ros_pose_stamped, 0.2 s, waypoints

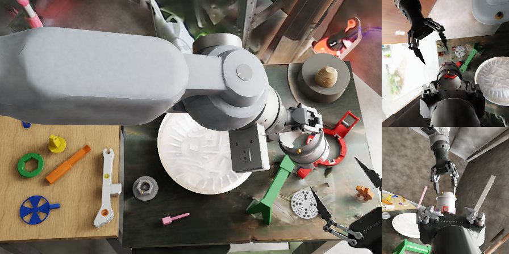R 373 -155 234, 80 59 9, 51 -76 40, 85. L 429 -91 258, 23 -48 -85, -2 87 -49, 66. Camera 92 60 959, 43 4 -90, 8 -100 0
right_pose: {position: {x: 0.3726, y: -0.1545, z: 0.2342}, orientation: {x: -0.586, y: -0.338, z: -0.732, w: 0.080}}
right_gripper: {position: 0.0847}
left_pose: {position: {x: 0.4293, y: -0.0905, z: 0.2581}, orientation: {x: -0.040, y: 0.961, z: -0.253, w: 0.108}}
left_gripper: {position: 0.0658}

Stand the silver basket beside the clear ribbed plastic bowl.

right_pose: {position: {x: 0.3726, y: -0.1541, z: 0.2342}, orientation: {x: -0.588, y: -0.337, z: -0.731, w: 0.081}}
right_gripper: {position: 0.0830}
left_pose: {position: {x: 0.4220, y: -0.1004, z: 0.2602}, orientation: {x: -0.039, y: 0.960, z: -0.257, w: 0.107}}
left_gripper: {position: 0.0243}
